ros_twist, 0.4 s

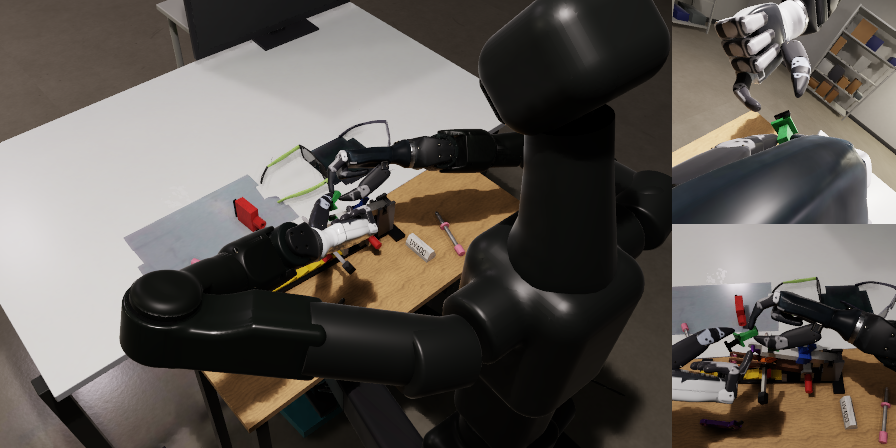R 392 79 242, -39 89 -22, 73 45 52, 10, tips -30 91 168, -32 128 175, -33 99 117, -52 101 114, -69 103 109. L 360 93 262, 79 -62 -4, -46 -55 -70, 36, tips -8 84 174, -7 139 185, 6 98 122, 25 101 123, 44 103 122. Camera -267 552 1054, 55 -39 -74, -58 -81 0

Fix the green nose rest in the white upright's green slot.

right_twist: {linear: {x: 0.000, y: 0.000, z: 0.000}, angular: {x: 0.00, y: 0.00, z: 0.00}}
right_gripper: {position: 0.000}
right_thumb: {thumb_x: 0.000, thumb_y: 0.000, thumb_z: 0.000}
right_index: {index_x: 0.000, index_y: 0.000, index_z: 0.000}
right_middle: {middle_x: 0.000, middle_y: 0.000, middle_z: 0.000}
right_ring: {ring_x: 0.000, ring_y: 0.000, ring_z: 0.000}
right_little: {little_x: 0.000, little_y: 0.000, little_z: 0.000}
left_twist: {linear: {x: -0.005, y: -0.069, z: 0.058}, angular: {x: -0.58, y: 0.40, z: 0.10}}
left_gripper: {position: 0.042}
left_thumb: {thumb_x: 0.000, thumb_y: -0.002, thumb_z: 0.000}
left_index: {index_x: 0.000, index_y: 0.000, index_z: 0.000}
left_middle: {middle_x: 0.000, middle_y: 0.000, middle_z: 0.000}
left_ring: {ring_x: 0.000, ring_y: 0.000, ring_z: 0.000}
left_little: {little_x: 0.000, little_y: 0.000, little_z: 0.000}
